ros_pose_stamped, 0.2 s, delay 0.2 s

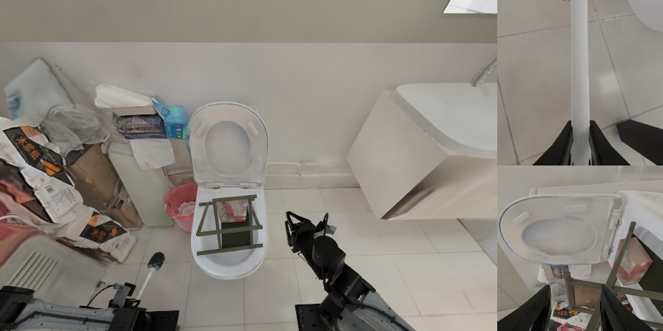R 249 -182 636, 92 33 -21, -22 0 -97, 45. L 96 445 213, 47 -31 -83, -27 -94 20, 14. Camera -57 -24 1250, 67 -4 -74, -4 -100 1
right_pose: {position: {x: 0.2495, y: -0.1816, z: 0.6359}, orientation: {x: -0.620, y: 0.470, z: -0.343, w: 0.526}}
right_gripper: {position: 0.0447}
left_pose: {position: {x: 0.0962, y: 0.4454, z: 0.2135}, orientation: {x: 0.950, y: -0.106, z: 0.260, w: 0.134}}
left_gripper: {position: 0.0143}

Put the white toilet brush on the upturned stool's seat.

right_pose: {position: {x: 0.2495, y: -0.1816, z: 0.6357}, orientation: {x: -0.621, y: 0.470, z: -0.342, w: 0.526}}
right_gripper: {position: 0.0454}
left_pose: {position: {x: 0.1436, y: 0.4610, z: 0.3174}, orientation: {x: 0.915, y: -0.249, z: 0.310, w: 0.065}}
left_gripper: {position: 0.0079}
